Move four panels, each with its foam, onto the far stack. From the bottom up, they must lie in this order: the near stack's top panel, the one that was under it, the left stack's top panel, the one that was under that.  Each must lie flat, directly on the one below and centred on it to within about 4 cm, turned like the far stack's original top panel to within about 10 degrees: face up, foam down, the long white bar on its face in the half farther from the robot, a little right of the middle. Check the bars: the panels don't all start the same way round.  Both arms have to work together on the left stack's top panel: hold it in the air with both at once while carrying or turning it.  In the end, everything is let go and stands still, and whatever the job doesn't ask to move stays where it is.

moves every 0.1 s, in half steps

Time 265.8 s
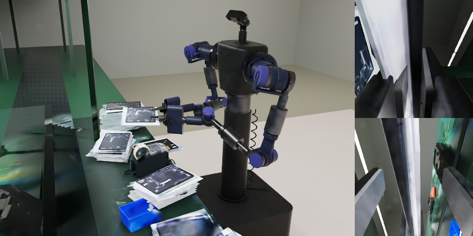C520 R461662705414500449499600500046e575679818 L462661690401500517500400500008e596686614

hold
hold
hold
R500502500500500500460
R500500500500500500460
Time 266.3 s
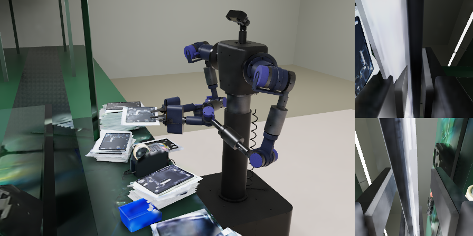C520 R461662705414500449499600501018e575679818 L462661690401500517500400501008e596686614

R500500500500500500473
R500502500500500500492
R500500500500500500493
R500500500498500499493
R500500500498500499493
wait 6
L500500500501498498538
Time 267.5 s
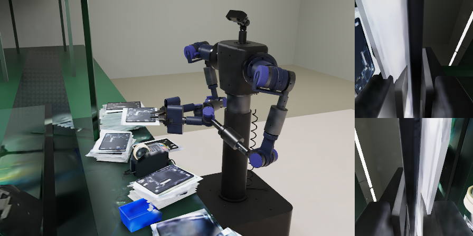C520 R461662704414500449500600500008e575679818 L462661690401500517499400499015e596686614

L500500500500498500538
L500502500491500501523
hold
hold
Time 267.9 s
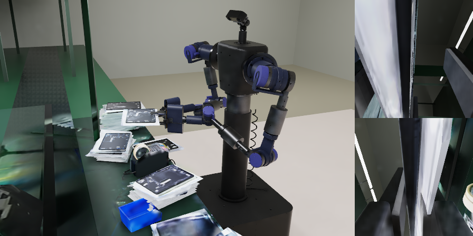C520 R461663704414500449500600500008e575679818 L462660691401500517499400498046e596686615

hold
hold
L511500498
L523500496
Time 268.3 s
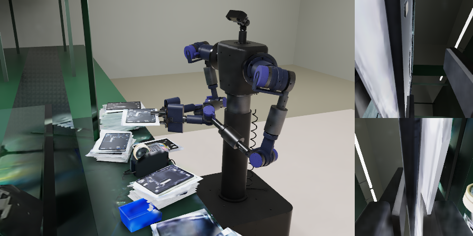C520 R461663704414500449500600500008e575679818 L463659691401500517500400498046e596686615

L527502495
L525502494
L525502494
L523502496
